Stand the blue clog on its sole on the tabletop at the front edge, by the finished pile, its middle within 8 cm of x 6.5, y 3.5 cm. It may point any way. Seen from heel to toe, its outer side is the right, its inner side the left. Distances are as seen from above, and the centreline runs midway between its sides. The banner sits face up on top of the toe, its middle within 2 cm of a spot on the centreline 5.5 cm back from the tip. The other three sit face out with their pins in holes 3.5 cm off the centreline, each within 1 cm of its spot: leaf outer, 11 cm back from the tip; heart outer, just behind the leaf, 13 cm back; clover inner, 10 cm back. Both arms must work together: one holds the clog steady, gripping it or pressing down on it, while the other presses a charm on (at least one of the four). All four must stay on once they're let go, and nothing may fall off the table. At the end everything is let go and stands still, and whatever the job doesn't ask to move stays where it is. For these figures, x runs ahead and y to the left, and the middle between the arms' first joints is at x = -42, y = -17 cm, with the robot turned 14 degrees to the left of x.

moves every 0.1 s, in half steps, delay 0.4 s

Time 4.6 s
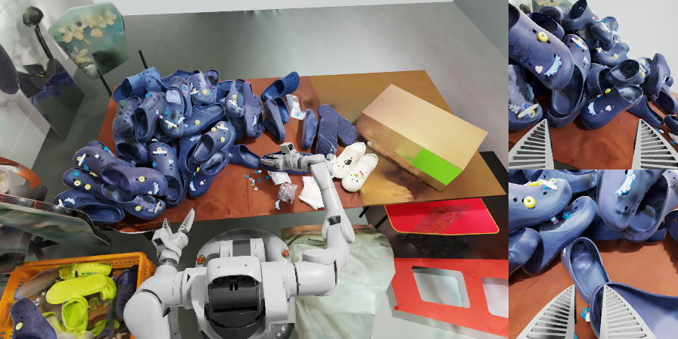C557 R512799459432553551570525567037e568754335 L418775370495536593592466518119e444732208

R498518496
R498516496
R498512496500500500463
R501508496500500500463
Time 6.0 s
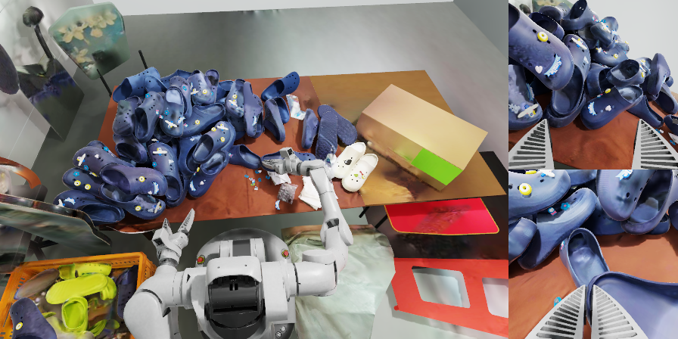C557 R512805458432553551570525567008e567756333 L418775370495536593592466518119e444732208

R501454490
R501482496
R502492501
R502494501
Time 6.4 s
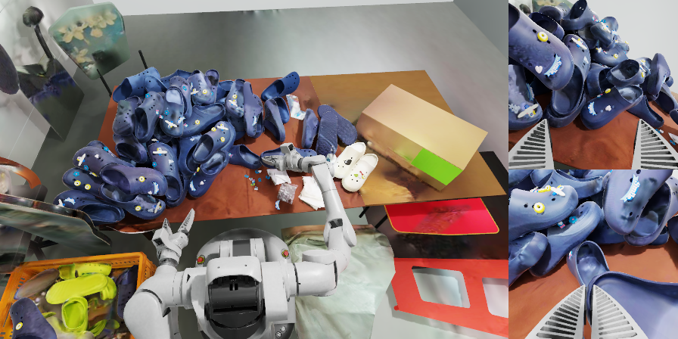C557 R512792456432553551570525567008e570755333 L418775370495536593592466518119e444732208

R502494501
R502494501
R502494501
R502494501
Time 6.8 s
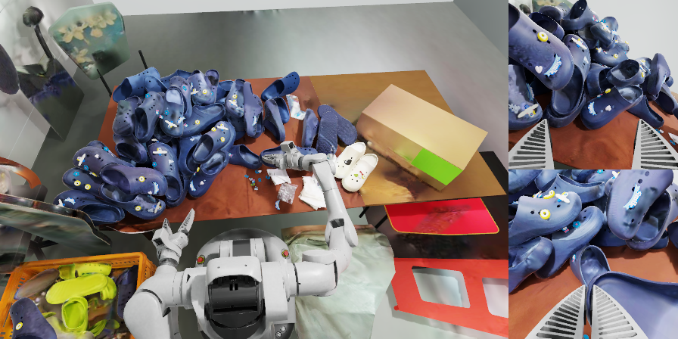C557 R511790455432553551570525567008e571754333 L418775370495536593592466518119e444732208

R502496501
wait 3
R488494474
R474490448500500497493
R463500427
R473506449
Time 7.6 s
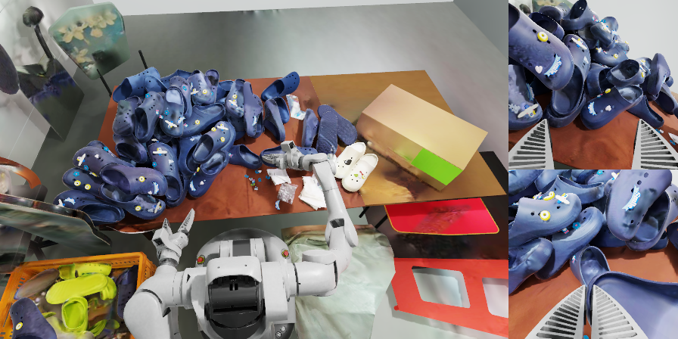C557 R512789455432553551570526567008e571755332 L418775370495536593592466518119e444732208

R469510454497500497493
R460506449
R446504434498500499493
R466506457
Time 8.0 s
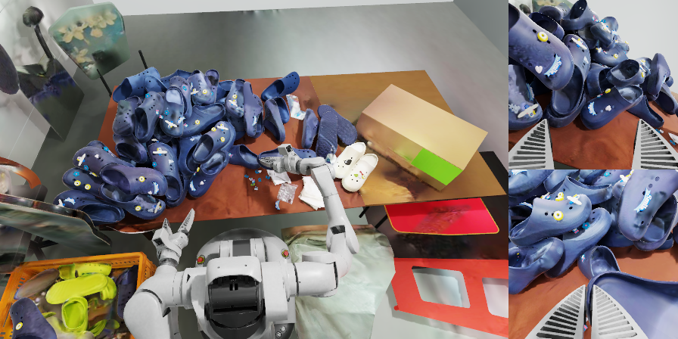C557 R508786447433553552570524567008e571758327 L418775370495536593592466518119e444732208

R458510463e492512482
R448514465498502499493e483514483
R433520452498500496493
R454514465
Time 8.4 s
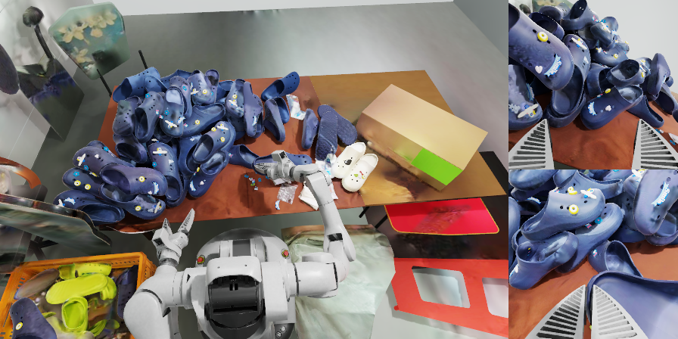C557 R500787437434555552571523566008e568763321 L418775370495536593592466518119e444732208

R450512469
R443518468497500497493
R427520459
R453512475e489506491
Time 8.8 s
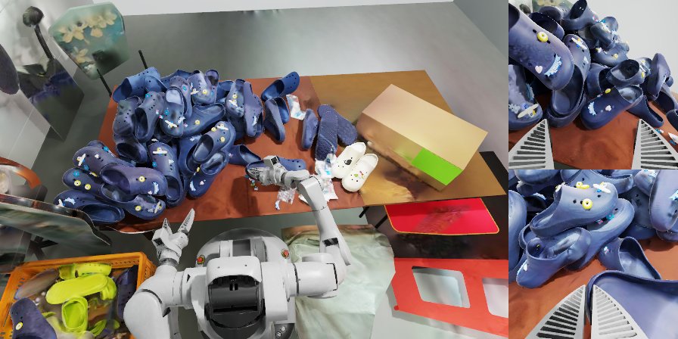C557 R491788431436556553573522565008e563766318 L418775370495536593592466518119e444732208

R453514475500500497493e494506489
R449518474
R427512462
R451510471
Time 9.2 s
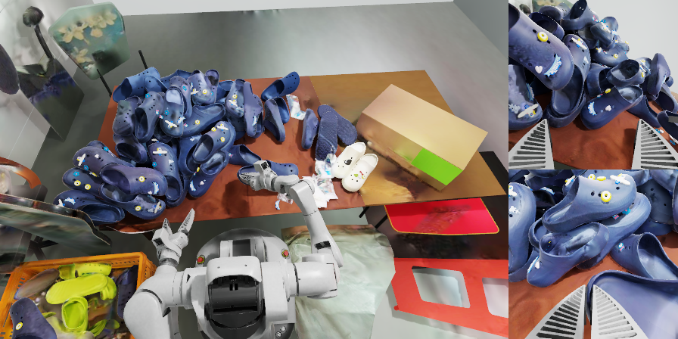C557 R481790426436557552573522565008e557768316 L418775370495536593592466518119e444732208

R456512474500500497493
R446518471e475506489
R427518459498500499493e471506488
R456510477
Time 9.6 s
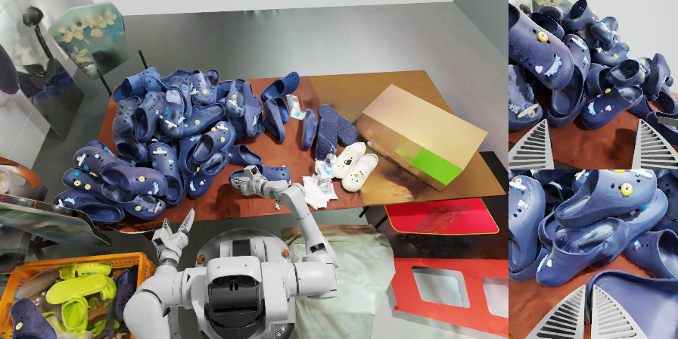C557 R471792421437557553573521565007e553770314 L418775370495536593592466518119e444732208

R455510476498500499493
R441514470
R428516461500500497493e468504488
R456512474e493500499
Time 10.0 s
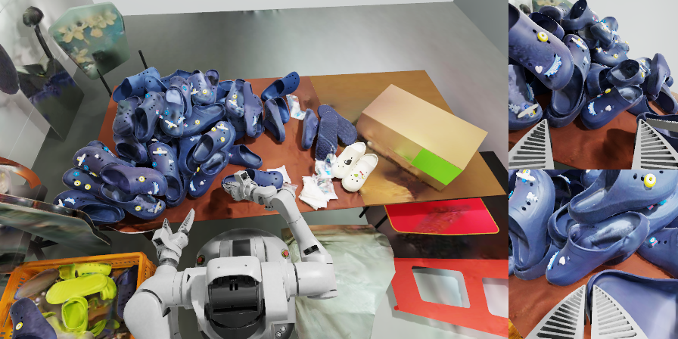C557 R461795416439559553575519564007e547771311 L418775370495536593592466518119e444732208

R456508477
R449512479500502497493
R428514466
R453510478e487498502
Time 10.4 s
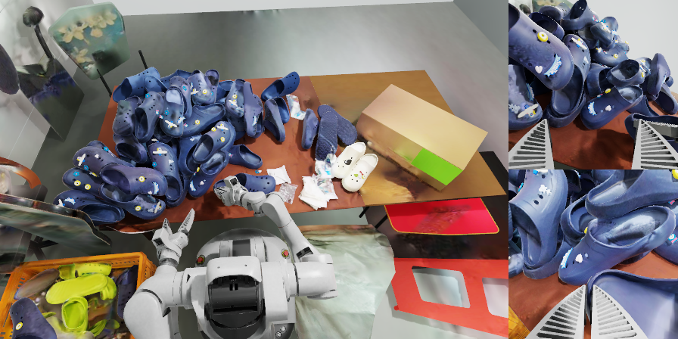C557 R450797410440560553575519564007e541772309 L418775370495536593592466518119e444732208

R456514477498500499493e496498505
R453518480
R439516470500500497493
R458510481
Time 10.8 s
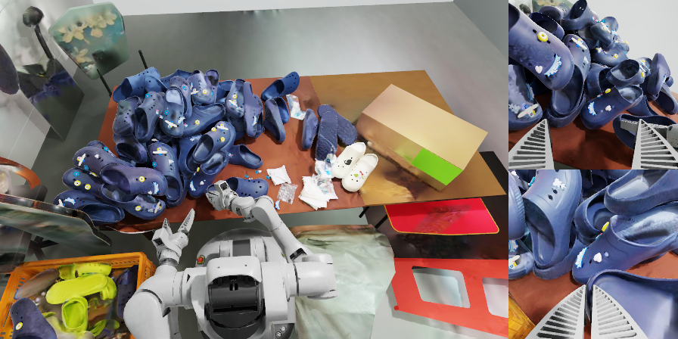C557 R441799406441561553575518563007e537772307 L418775370495536593592466518119e444732208

R472520489e506500502
R484532494e522502506
R491534498
R494526500
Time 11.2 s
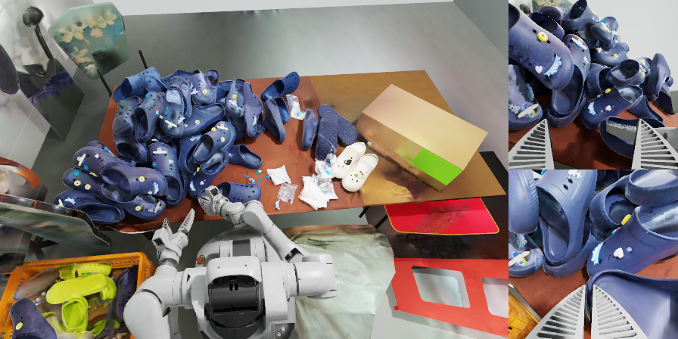C557 R431802400442562553576517563007e535772307 L418775370495536593592466518119e444732208

R494522500
R494518498
R494516498
R494514498
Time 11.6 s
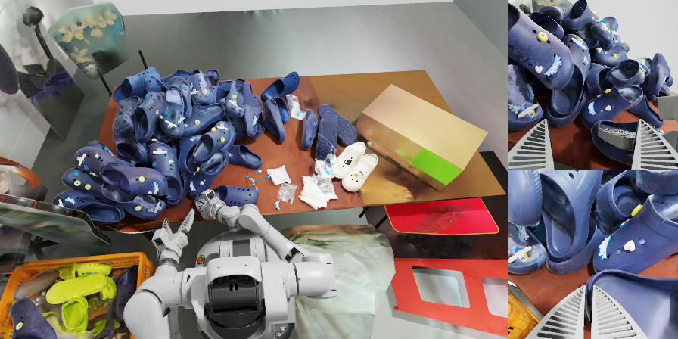C557 R429807399442562553576517563007e536772307 L418775370495536593592466518119e444732208

R495514496
R494514495
R494514495
R495512496
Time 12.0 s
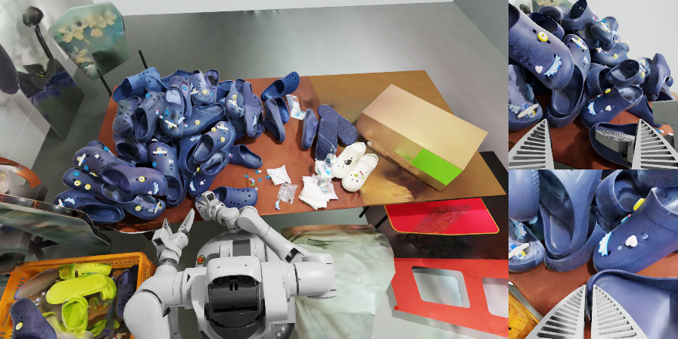C557 R428810399443562554576517562007e537772306 L418775370495536593592466518119e444732208

R497508495
R498506496
R498506496
R498504496
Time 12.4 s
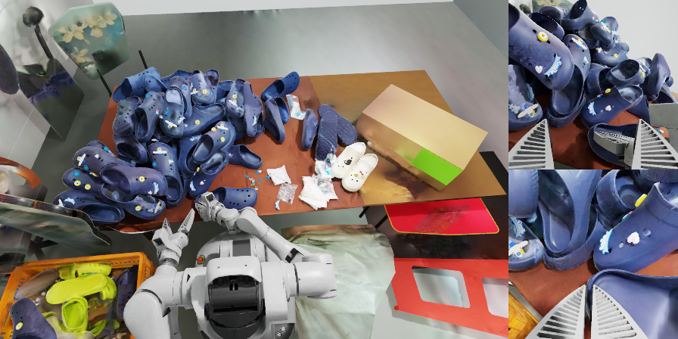C557 R428811399443562554576517562007e537772306 L418775370495536593592466518119e444732208

R498504496
R498506496
R498506496
R498504496
R498504496
R498506496
R498506496
R498504496
R498504496
R498506496
R498506496
R498504496
R498504496
R498506496
R498506496
R498504496
R498504496
R498506496
R498506496
R498504496
R497510495501504498494
R497514495501510498494
R492516491498510499494
R492516491498508499494
R494516492500506500494
R495516490500506500494
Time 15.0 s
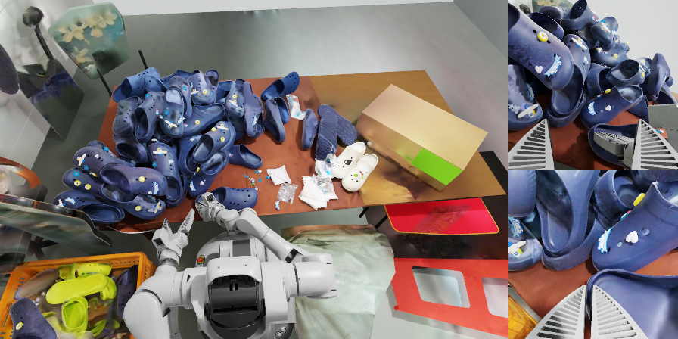C557 R428812400445562556578516560007e536773304 L418775370495536593592466518119e444732208

R497518492
R497520492
R500500500500500500494
R500500500
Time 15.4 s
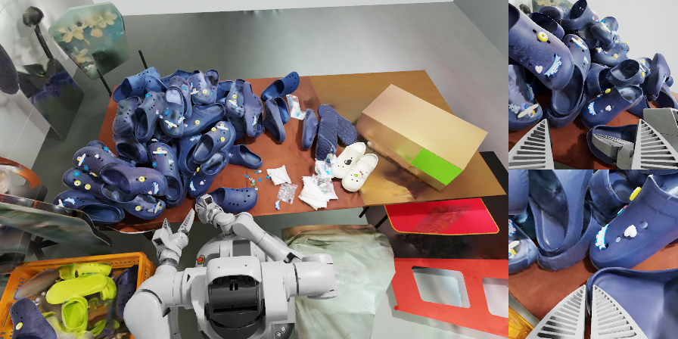C557 R428814399448562559582516556006e534773301 L418775370495536593592466518119e444732208

hold
hold
hold
R497502495500504500494
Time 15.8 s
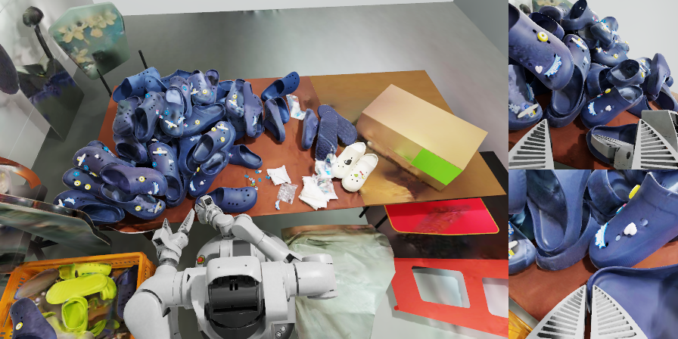C557 R428815400448562559582516555006e533773300 L418775370495536593592466518119e444732208

R496500489500510500494
R496502489500508500494
R493504486500506500494
R498504490500508500494
R495510488
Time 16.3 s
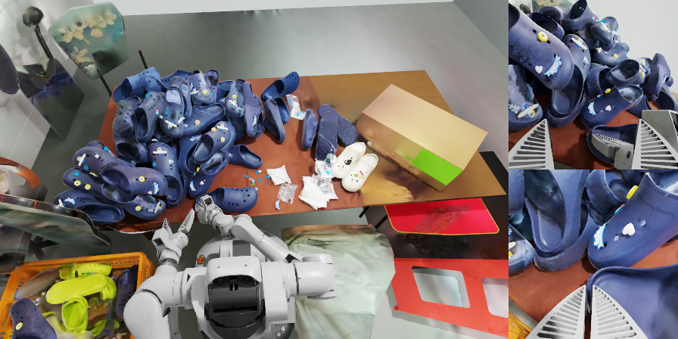C557 R428815400450561561583516553006e533773300 L418775370495536593592466518119e444732208

R497512492e487500475
R498512493e487500478
R500500500500500500494
hold
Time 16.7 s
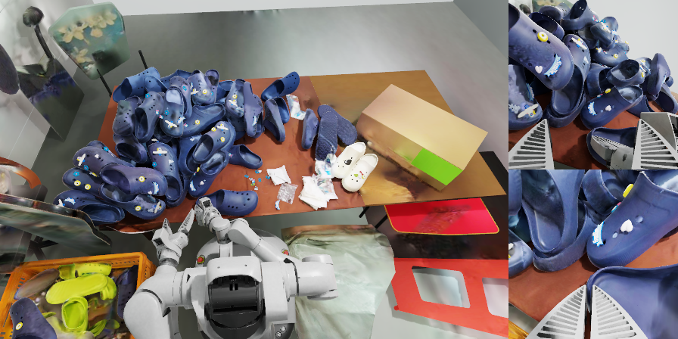C557 R427815398453561563586516548006e530773296 L418775370495536593592466518119e444732208

hold
hold
R500502500500500500521
R500502500500500500521
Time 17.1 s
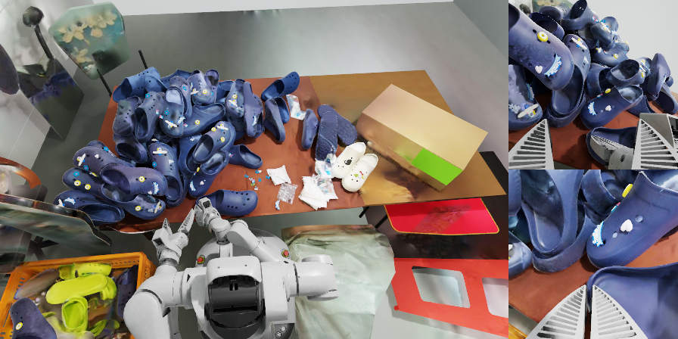C557 R427815398453561564586516548006e528773293 L418775370495536593592466518119e444732208

R500502500500500500517
hold
hold
hold
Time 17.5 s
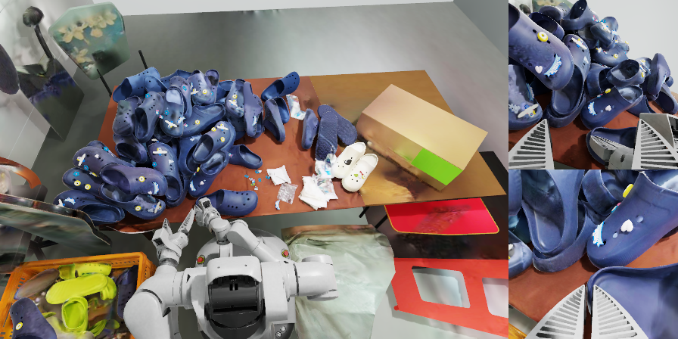C557 R427815398453561564586516548016e528773293 L418775370495536593592466518119e444732208

hold
R502470501 L500500500500500500460
R505440504500496500500 L500500500500500500460
R499422502499494502500 L500500500500500500460e461494490
R511422502502492501482e482494508 L500500500500500500460e447492488
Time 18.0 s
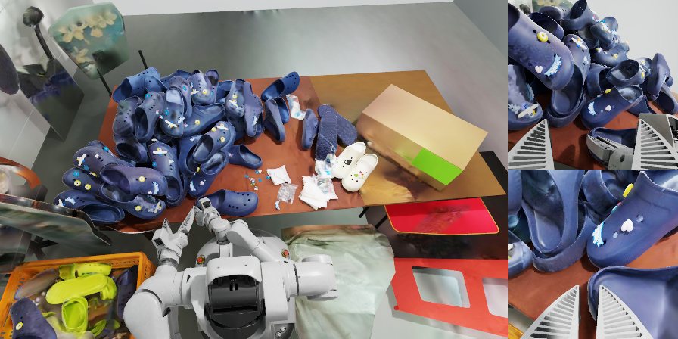C557 R427815398453561564586516548025e528773294 L418775370495536593592466518119e444732208

R520422499505490504482e493498505 L501504498499500502463
R525430493505490504493 L500504497499500502487
R540450485506490502506 L509492514499510502500e442516505
R556464482507488504505 L517480529497520503500e416540520
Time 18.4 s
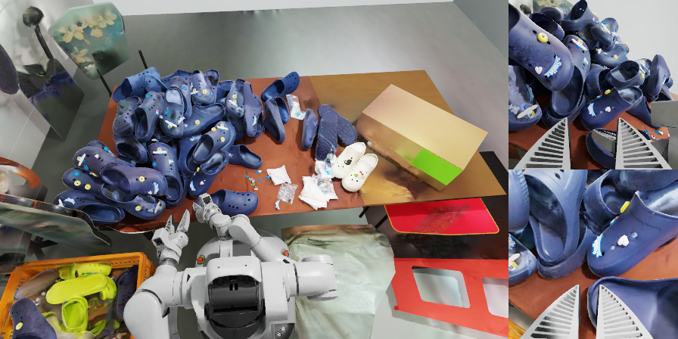C557 R429805399452561563585516550019e526772295 L418775370495536593592466518054e441732207

R564474482509488502500 L529470539498526506500
R568480483509488502500 L528468541500526506500
R569484479509488502500e624502508 L528466541500526506500
R571486480509488502500e635494504 L532464542500526503500
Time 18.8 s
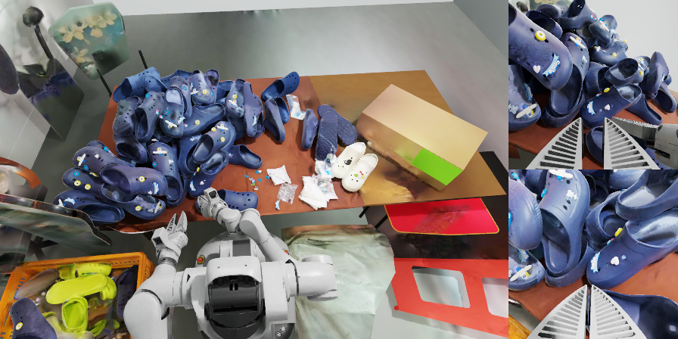C557 R437792398445557562581517557004e532773296 L420774372501538593593467513028e431735209

R576486487510488501500 L532462542502526504500e422566583
R572484481509488502500 L531464543502528504500e408550590
R569488476507488504500 L521472540499526507500
R568490474507488504500 L518470540499524507500
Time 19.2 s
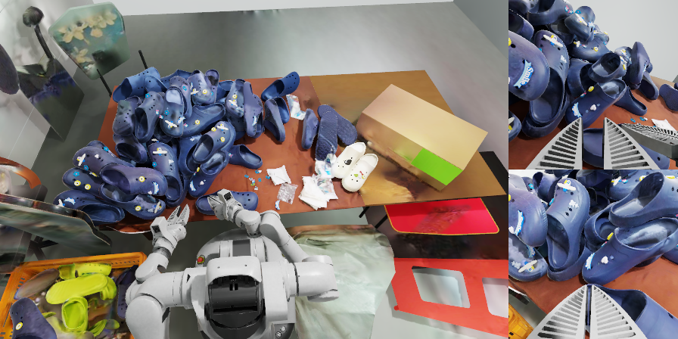C557 R450787395439551560576515564004e552774295 L424770379515540590595470498028e417747219

R571490474509488502500 L520468541499524507500e404512600
R569492476507488501500 L517468541499524507500e397486590
R569494473507488501500 L511474542499524510500
R568494472506488502500 L514474542499524507500
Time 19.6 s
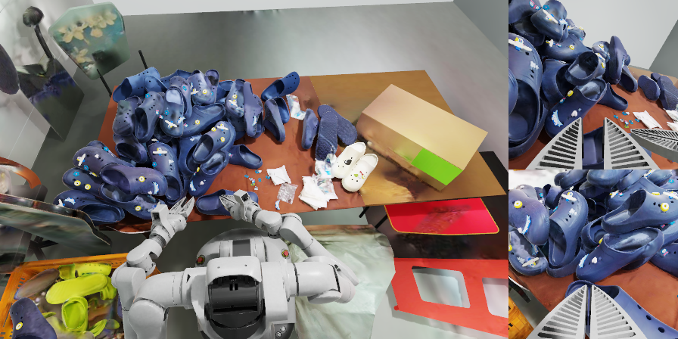C557 R464783393433545559570513570004e574768290 L431764385531541586594472480028e401755237

R565496469506488502500 L522474541499524507500e413448581
R566500470506488502500 L534480543499524507500e413432578
R566500470505488504500 L537490549496520510500
R565502472505490504500 L540492551496520510500
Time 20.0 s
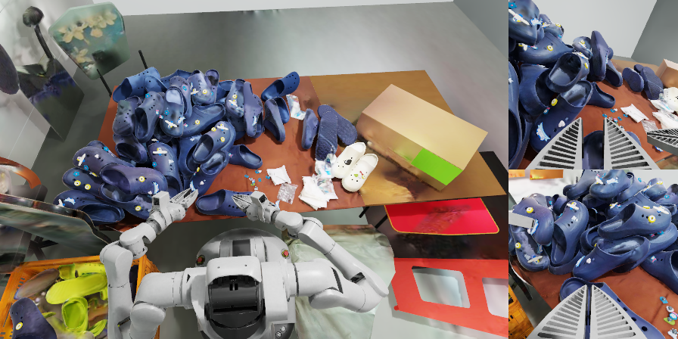C557 R477778391428540557565509576004e590758282 L435760392542543580591474466028e386754253

R568498474505490504500 L537504551498510511500e451436577
R568494477505490504500 L541516547498502509500e460436561
R568492480506490505500 L540528543496498510500
R568488480506490505500 L538528541498496509500
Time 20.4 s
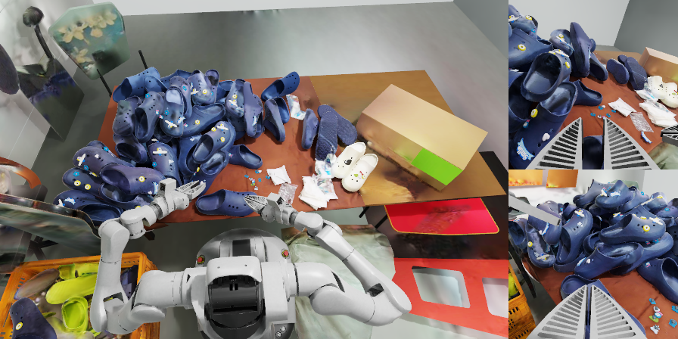C557 R492775387422534552557505582004e599747269 L445758400553549569584477451028e371744271

R571486483506492505500 L541524544499496510500e494476567
R570486484506492505500 L542526543499496507500e499480571
R543494493505496504500 L536524547501494508500
R516500500 L541526544498494509500
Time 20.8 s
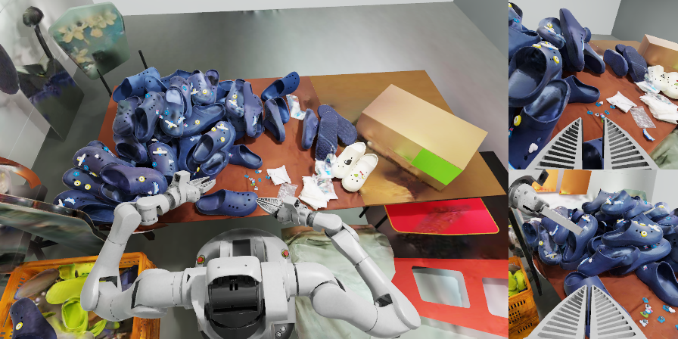C557 R506772383417529547550502587004e600743261 L454765408551554567585480451028e366736285

L545520545499494507500
L545520545499494507500
L547526544499494507500e540516573
L547526544499496507500e540510570
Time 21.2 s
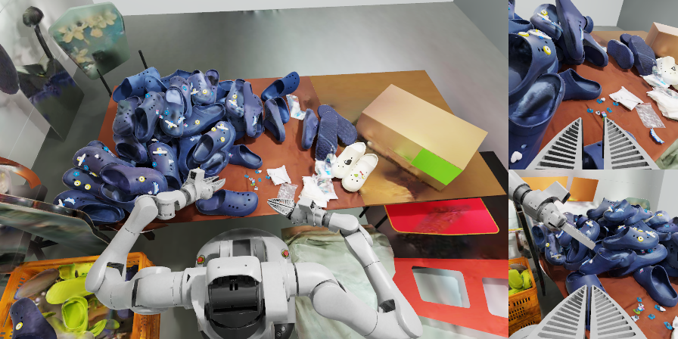C557 R515770381414525545547501588004e599742258 L464775414546560566587484454028e369736299

L544524547501494508500
L545526545498494509500
L549528541498496506500
L548530542499496507500
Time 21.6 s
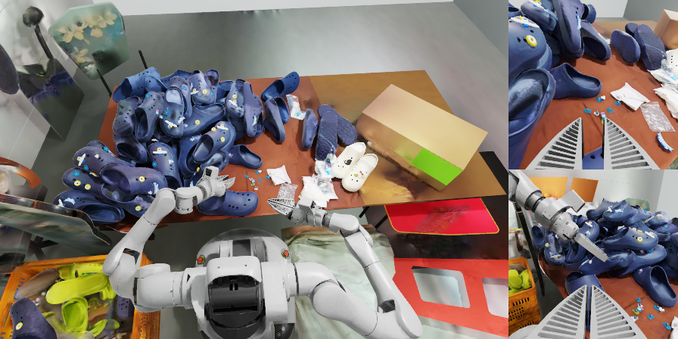C557 R515770381414525545547501588004e599742258 L473782419542563565589487456028e376740312

L548536539498494509500
L548534539496494507500
L543540535496494507500e557500545
L537548530498494509500
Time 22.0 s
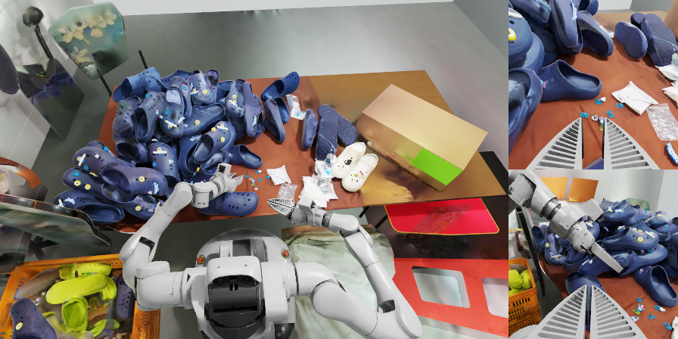C557 R515770381414525545547501588004e599742258 L484791427535568565591491459028e388743325

L532546528498496509500
L520528520
L514522515499498502500
L513528509499498502500
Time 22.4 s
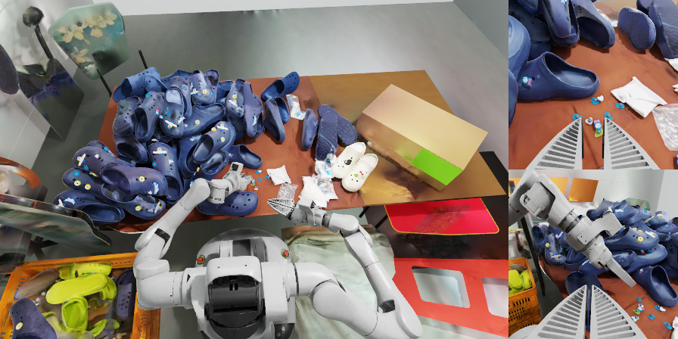C557 R515770381414525545547501588004e599742258 L492801433529572563593496463028e398745333

L516530506497498503500e531516501
L513522506e530516500
L515524498497500500500
L510522498
